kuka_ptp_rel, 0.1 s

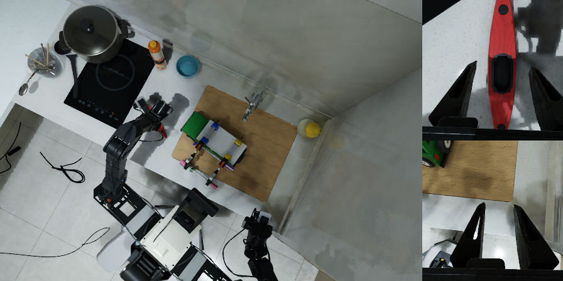R joints 50 59 -40 -1 -34 2, 297 -202 202, 67 25 -70, 34 -94 -1, 30. L joints 8 87 -53 13 25 -64, 318 445 60, 13 48 -87, 96 -29 -1, 57. Camera 237 8 1458, 12 10 -99, 65 -76 1

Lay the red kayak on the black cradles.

R: GRIP(30.5)
L: PTP_REL {A1 0.11, A2 0.34, A3 0.01, A4 0.02, A5 -0.26, A6 -0.02}
L: GRIP(57.6)
